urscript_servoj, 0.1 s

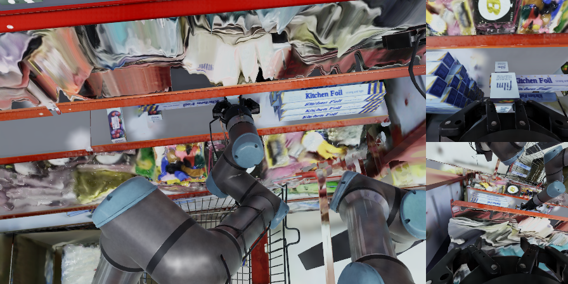R joints 42 -132 94 -76 -68 -34, 321 -391 543, 53 -2 -85, 14 99 7, 87. L joints 23 -55 108 -185 -55 -33, 536 -143 105, 74 -27 -62, 34 94 0, 38. Camera 58 162 1226, 32 -16 -94, -45 -89 0
servoj([0.7350, -2.2981, 1.6425, -1.3276, -1.1789, -0.5952]) # right
rq_move(1) # right
servoj([0.4039, -0.9609, 1.8918, -3.2242, -0.9587, -0.5785]) # left
rq_move(144) # left

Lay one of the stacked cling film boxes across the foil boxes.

servoj([0.4194, -0.9202, 1.8647, -3.2477, -0.9694, -0.5640]) # left
rq_move(255) # left
